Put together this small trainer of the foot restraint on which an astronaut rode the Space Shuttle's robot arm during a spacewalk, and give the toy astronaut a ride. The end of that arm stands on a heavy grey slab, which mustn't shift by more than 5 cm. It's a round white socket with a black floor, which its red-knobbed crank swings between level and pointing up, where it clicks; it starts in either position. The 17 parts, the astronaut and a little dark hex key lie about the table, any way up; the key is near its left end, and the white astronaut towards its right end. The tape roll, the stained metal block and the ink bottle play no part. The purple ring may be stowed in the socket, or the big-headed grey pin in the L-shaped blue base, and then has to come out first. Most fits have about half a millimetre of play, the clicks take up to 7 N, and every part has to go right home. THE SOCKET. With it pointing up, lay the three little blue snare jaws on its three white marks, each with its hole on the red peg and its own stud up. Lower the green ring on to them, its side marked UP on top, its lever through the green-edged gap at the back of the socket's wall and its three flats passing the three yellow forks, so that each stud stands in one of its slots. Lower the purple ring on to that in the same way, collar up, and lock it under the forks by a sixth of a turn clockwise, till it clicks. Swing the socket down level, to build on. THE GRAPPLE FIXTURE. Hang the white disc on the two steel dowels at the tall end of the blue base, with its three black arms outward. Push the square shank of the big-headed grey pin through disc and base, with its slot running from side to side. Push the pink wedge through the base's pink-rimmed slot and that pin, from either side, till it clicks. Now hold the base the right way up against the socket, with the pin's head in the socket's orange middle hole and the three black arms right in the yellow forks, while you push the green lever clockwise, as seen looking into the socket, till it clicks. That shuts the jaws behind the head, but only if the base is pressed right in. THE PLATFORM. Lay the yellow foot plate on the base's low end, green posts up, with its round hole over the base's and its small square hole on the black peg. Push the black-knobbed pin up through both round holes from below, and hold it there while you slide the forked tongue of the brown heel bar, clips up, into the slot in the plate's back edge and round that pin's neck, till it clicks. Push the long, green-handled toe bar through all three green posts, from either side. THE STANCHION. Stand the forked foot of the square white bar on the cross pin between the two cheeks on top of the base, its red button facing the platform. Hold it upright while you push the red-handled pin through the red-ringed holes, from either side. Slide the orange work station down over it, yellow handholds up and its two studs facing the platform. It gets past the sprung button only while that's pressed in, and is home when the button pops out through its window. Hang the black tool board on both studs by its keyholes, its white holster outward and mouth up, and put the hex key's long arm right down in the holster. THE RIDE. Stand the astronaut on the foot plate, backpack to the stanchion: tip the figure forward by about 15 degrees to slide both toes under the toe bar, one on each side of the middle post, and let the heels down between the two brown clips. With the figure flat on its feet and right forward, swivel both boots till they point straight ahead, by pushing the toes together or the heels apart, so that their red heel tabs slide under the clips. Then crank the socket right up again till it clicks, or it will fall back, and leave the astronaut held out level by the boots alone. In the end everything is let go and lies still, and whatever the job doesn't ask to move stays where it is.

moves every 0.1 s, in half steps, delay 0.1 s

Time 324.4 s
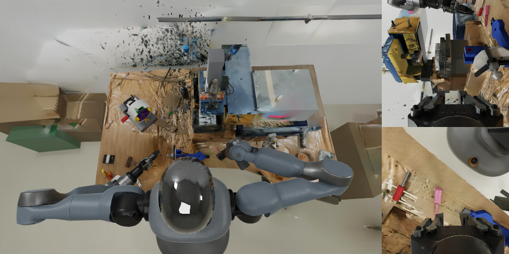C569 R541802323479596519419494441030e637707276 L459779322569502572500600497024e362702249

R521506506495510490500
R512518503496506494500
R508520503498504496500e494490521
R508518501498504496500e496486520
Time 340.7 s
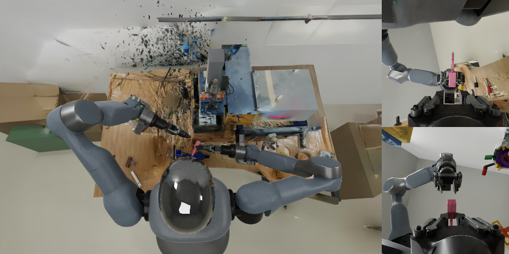C569 R505750320404471502473593524015e635714280 L501746330588535468470593520029e414643311

R497494508494504504490
R499496510494504504490
R499494508
R498496506
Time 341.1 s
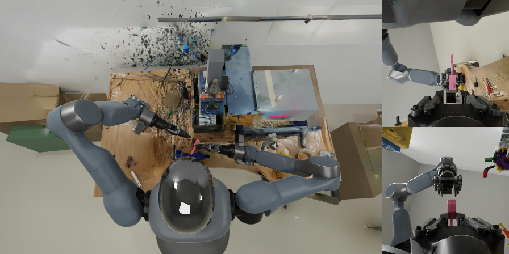C569 R505750321405469505471593522015e635714280 L501746330588535468470593520029e414643311

R500498504
R500498504
R500496504
R500496502
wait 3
L508504499
L514508499500502500500
L518512495
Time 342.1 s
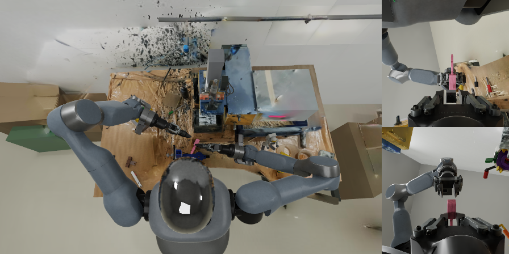C569 R505750322405469505470593522015e635715281 L502746330588535467470593520029e415644311

L516512497
L514510497498502500500
L508508495
L508506497
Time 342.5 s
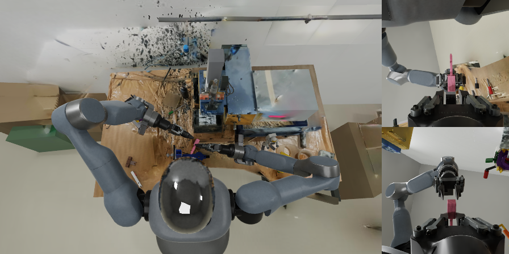C569 R505750322405469505470593522015e635715281 L505748329587535466470593520029e416645313

L510506497
L512508495
L510506493
L510506493
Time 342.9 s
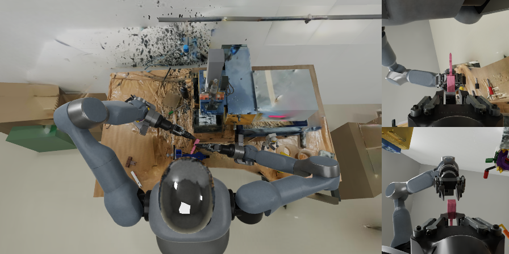C569 R505750322405469505470593522015e635715281 L506749329587535466470593520029e417645314

L510506495
L510506495
L510506495
L510506493
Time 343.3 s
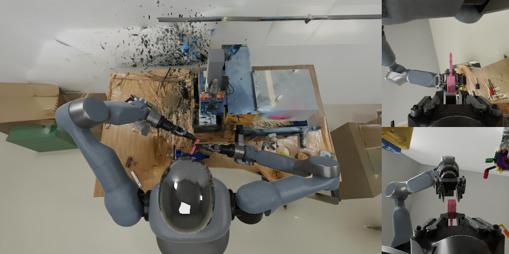C569 R505749322405469505470593522015e635715281 L508750329587535467470593520029e418645315

L506504494
L506504496
L508506495
L510506493
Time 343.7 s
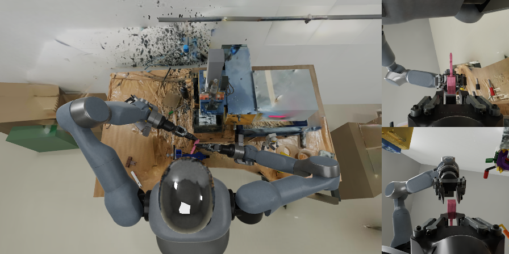C569 R505749322405469505470593522015e635715281 L509750328587535467470593520029e419646315

L510506493
L508506495
L504504496
L502502498
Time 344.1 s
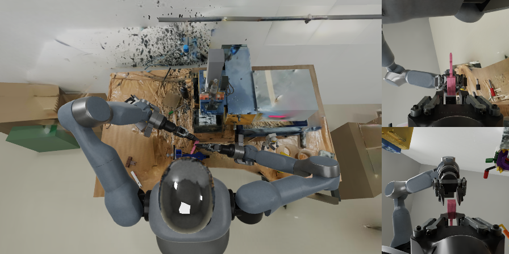C569 R505749322405469505470593522015e635715281 L511751328587535466470593520029e419646316

hold
hold
L500502498500500500471
L500502498500500500471
L500502498500500500481
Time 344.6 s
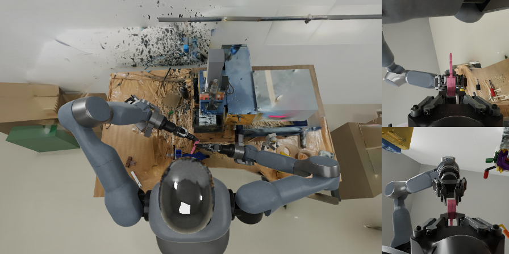C569 R505750322405469505470593522015e635715281 L511751327587535466470593520018e420646316

L500502500500500500485
L500502500500500500485
L500502500500500500485
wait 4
R500500500498500500514
R500500500498500500512
R500500500498500500510
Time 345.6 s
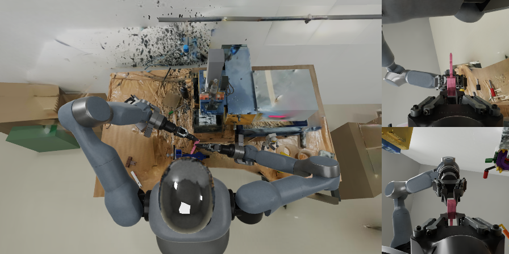C569 R505749322405468506470593521024e635715281 L511751327587535466470593520016e419646316

hold
hold
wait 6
R512506495504500498500
R521512490
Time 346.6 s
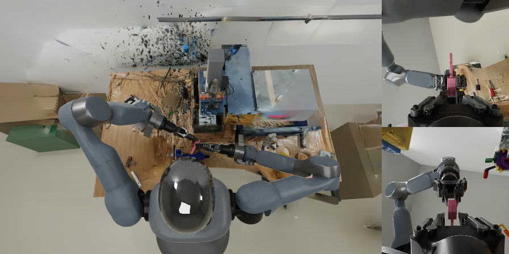C569 R505750321405469505471593522026e635714280 L511751327587535466470593520016e419646316

R525512492504500498500
R519512492504500498500
R516510497504500498500
R514508497
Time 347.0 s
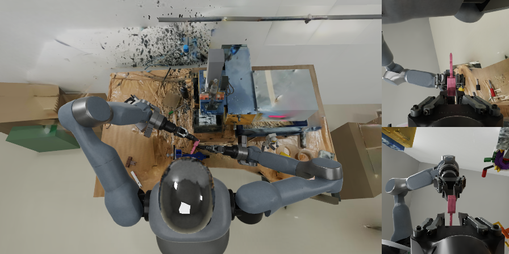C569 R509752320405470504472593524026e636713278 L511751327587535466470593520016e419646316

R512506497502498498500
R510506495
R510504497504500500500
R510506495
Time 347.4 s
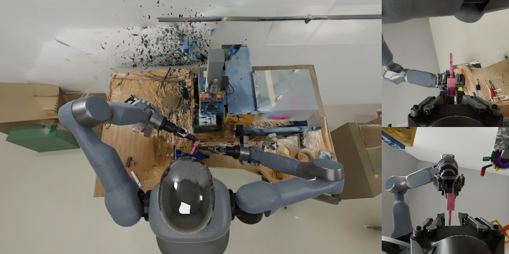C569 R511753319404471503472593525026e636712277 L511751327587535466470593520016e419646316

R508506497
R504504500
hold
hold
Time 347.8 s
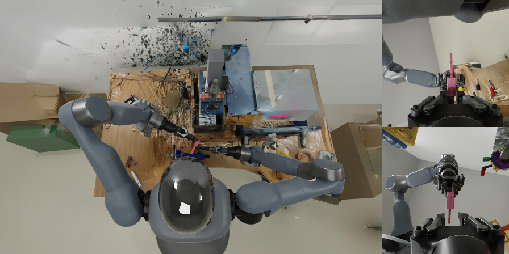C569 R513753319404471503473593526026e637712276 L511751327587535466470593520016e419646316

hold
R496508478513496489521
R495516460525492480521
R493514460529492482515
R491516467529492482500
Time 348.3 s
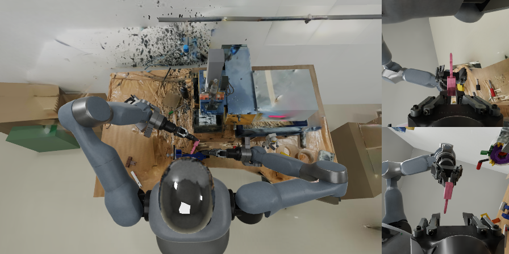C569 R512757314402480497480591535045e638710274 L511751327587535466470593520016e419646316

R492518471529492482500
R492518475531492482500
R490522479529492482500
R491520483529492482500
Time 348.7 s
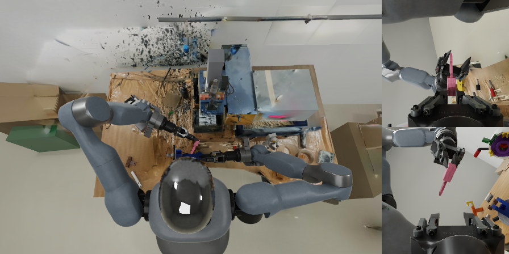C569 R511762307401496488490584553046e639707271 L511751327587535466470593520016e419646316

R491524485531492482500
R491524489531492482500
R489528493529492482500
R490528497529492482500
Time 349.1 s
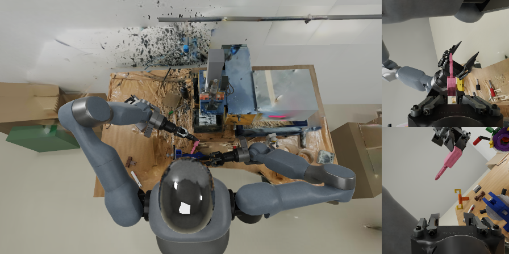C569 R509770304403516483499570571046e639705270 L511751327587535466470593520016e419646316

R490530501529492482500e500506496
R490530503529492482500e500508498
R490536505529492482500
R489538509529492482500
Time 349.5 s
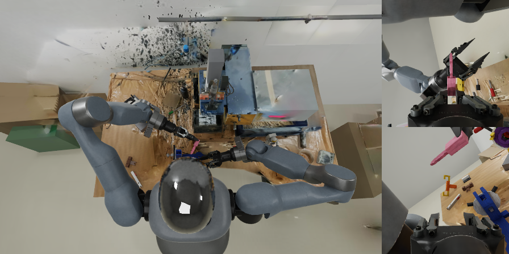C569 R508777305407532483503555583046e639705270 L511751327587535466470593520016e419646316

R487538515529490482500
R487538517529490482500
R488540523529492482500
R488542525529492482500
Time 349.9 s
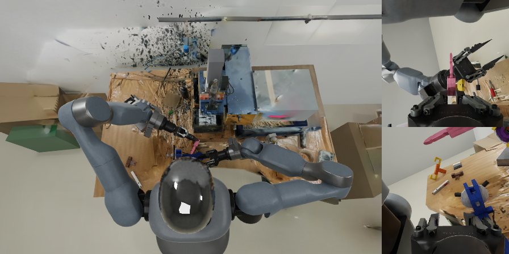C569 R507788309415550486505534594046e638707275 L511751327587535466470593520016e419646316

R488540527527492482500
R488536525523492484500
R489526519517494489500e491524517
R493522517513496493500e493522509
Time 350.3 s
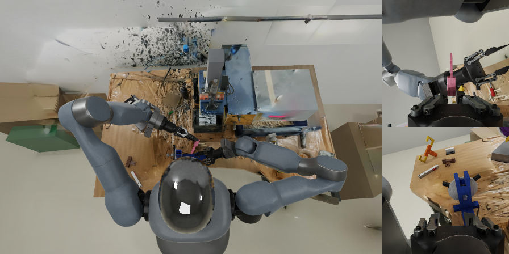C569 R505796314422562492503517599046e636710280 L511751327587535466470593520016e419646316

R495518514510496495500
R495516512508496493500
R495514514508498493500
R495508512508498497500
